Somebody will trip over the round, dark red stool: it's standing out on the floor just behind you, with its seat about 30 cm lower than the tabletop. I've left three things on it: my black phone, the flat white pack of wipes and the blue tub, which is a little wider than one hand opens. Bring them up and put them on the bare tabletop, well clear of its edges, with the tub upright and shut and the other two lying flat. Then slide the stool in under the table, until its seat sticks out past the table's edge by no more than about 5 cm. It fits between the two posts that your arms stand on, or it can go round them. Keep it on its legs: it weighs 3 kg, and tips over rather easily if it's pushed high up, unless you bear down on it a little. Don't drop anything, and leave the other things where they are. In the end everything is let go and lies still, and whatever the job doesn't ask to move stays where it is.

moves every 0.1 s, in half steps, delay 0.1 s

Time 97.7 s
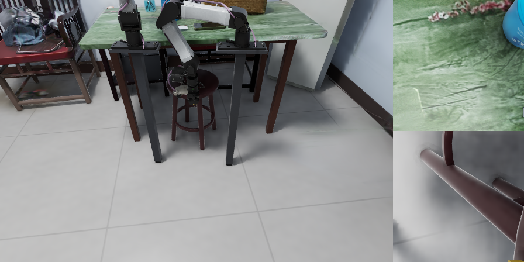C542 R491688518499596528495472596040 L425531574505588547600499492094

R500464453508504502540
R503450444507506500532
R515422451503508498515
R520402460504508495506
R526388470503508493500
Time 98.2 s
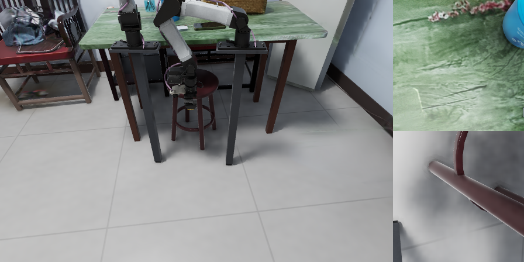C542 R487679508494595531494469595093 L425531574505588547600499492094

R527386474504508491500
R530426484504506491500
R535466495504506488500
R544498503504504484500
R546506507504504484500
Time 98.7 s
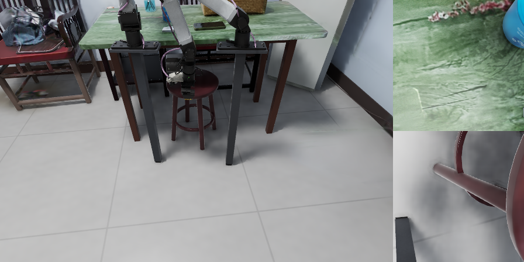C542 R486661503492595531498469595093 L425531574505588547600499492094

R539506507503502486500
R536506506504502488500
R531506505503502489500
R524506504502500492500
R517506501501500495500
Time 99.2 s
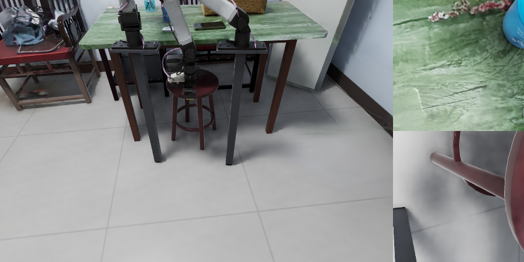C542 R489662503496595532498468595093 L425531574505588547600499492094

R510504501
R504502500
hold
hold
hold
